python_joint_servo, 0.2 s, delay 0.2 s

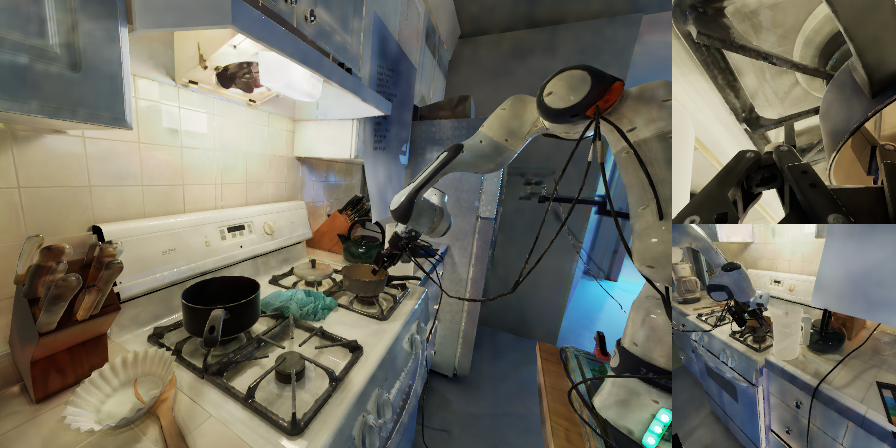R joints -33 25 18 -125 37 173 -40, 622 -183 62, 45 7 -89, 20 96 18, 47. Camera 271 677 413, 53 -83 -20, -84 -55 6
arm.servo_j([-0.571, 0.439, 0.313, -2.180, 0.654, 3.017, -0.691])
arm.gripper.move(0.047)

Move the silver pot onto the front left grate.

arm.servo_j([-0.553, 0.460, 0.299, -2.153, 0.640, 3.020, -0.684])
arm.gripper.move(0.039)
